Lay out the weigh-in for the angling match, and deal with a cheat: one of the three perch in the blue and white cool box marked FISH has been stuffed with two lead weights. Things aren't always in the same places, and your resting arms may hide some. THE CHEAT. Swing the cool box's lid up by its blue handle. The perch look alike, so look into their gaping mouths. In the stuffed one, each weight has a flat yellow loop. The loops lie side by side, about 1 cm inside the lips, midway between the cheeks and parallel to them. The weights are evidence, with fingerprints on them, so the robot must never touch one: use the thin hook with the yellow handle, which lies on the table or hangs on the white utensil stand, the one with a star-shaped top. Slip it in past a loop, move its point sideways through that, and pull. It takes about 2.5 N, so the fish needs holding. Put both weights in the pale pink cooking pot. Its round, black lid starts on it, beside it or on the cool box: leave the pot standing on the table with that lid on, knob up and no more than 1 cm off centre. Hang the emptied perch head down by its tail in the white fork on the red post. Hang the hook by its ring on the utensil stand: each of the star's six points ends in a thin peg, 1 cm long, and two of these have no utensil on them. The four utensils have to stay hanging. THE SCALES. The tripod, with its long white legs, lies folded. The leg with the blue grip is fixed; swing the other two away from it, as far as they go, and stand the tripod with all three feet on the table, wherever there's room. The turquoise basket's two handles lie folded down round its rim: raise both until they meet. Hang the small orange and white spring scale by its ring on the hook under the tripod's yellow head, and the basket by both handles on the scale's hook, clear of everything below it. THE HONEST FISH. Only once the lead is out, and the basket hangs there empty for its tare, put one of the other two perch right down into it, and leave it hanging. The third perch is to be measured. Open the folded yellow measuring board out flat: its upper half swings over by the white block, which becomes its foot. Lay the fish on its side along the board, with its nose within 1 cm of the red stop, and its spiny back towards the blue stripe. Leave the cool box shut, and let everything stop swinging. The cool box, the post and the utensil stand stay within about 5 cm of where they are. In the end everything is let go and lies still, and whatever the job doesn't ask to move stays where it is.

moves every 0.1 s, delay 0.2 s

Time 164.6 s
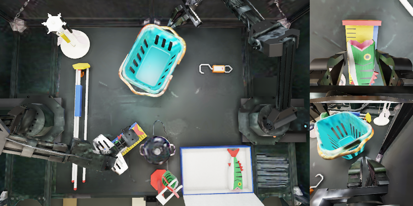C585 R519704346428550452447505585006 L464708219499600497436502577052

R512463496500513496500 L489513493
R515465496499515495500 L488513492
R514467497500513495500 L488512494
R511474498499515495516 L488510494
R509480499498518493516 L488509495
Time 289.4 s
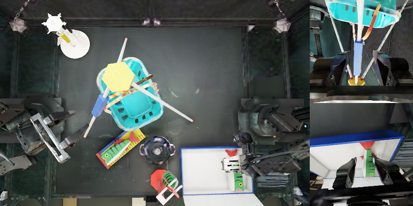C585 R582714205496598483600504501050 L450653252577532555439509579044

hold
R501497502
R502501505503498499500
R503504507504498499500
R503506507504498499500
R503507507504498499500
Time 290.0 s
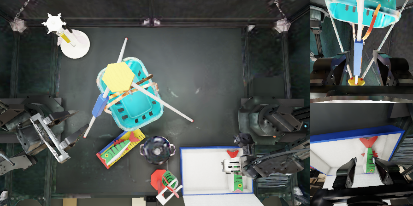C585 R582712203495598480600504499050 L450653252577532555439509579044

R503507507504498499500
R503507507504498499500
R504503510505497498500
R506500513506497498500
R509503517507496497500
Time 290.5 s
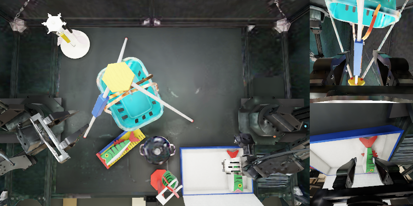C585 R582711203496598480600504499050 L450653252577532555439509579044

R509507519508496496500
R507509517508497497500
R507510517508497497500
R508511517508497497500
R508512518508497497500
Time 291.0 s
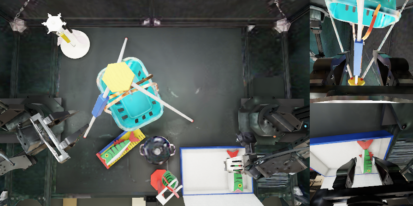C585 R584710206499599485600501502050 L450653252577532555439509579044

R507512517507498497500
R507514515506498497500
R506516514505498497500
R505518513505498497500
R505517513506499498500
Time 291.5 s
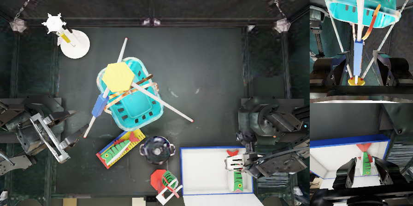C585 R585711208500599487600500504050 L450653252577532555439509579044

R505514514506499498500
R506512513505499498500
R505511513505498497500
R505511513505498497500
R505511513505499498500
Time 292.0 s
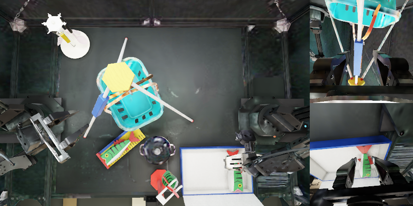C585 R585713208500599487600500503050 L450653252577532555439509579044

R504510512505499498500
R505510512505499498500
R505510513505499498500
R505510513505499497500
R505510513505499497500
R505510513505499498500
R505510513505499498500
R504510512505499498500
